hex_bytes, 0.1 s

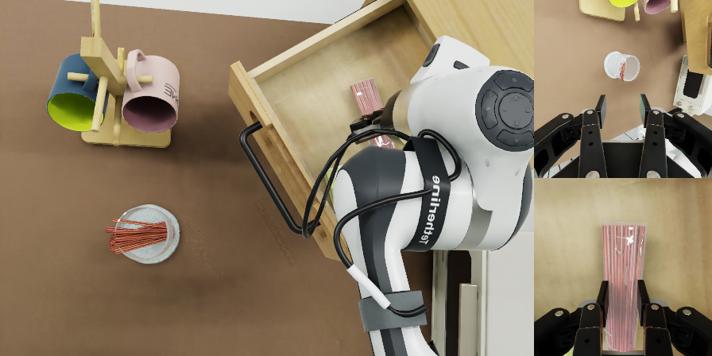R 231 766 164, -7 98 19, 94 -1 35, 29. L -330 698 14, 61 79 0, 79 -61 1, 44. Camera 1010, 9 99 10, 100 -9 0

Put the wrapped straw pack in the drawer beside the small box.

7F4803836800800800FEE8008008008008008007F5
